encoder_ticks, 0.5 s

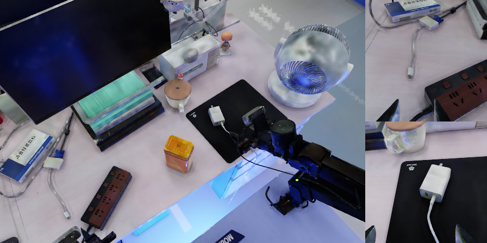R joints 12 32 13 -7 2 7, 260 -265 111, 87 10 -48, 7 -99 -8, 69. L joints -5 26 11 -9 -12 -6, 250 302 123, 90 6 -43, 9 -99 6, 26. Camera 14 131 858, 43 -29 -85, -56 -83 0
2180,2417,2195,1970,2073,2128,69,1988,2340,2174,1951,1914,1975,26

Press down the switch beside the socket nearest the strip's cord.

2126,2986,2683,1644,2058,2230,68,1982,2882,2639,1573,1953,1740,0
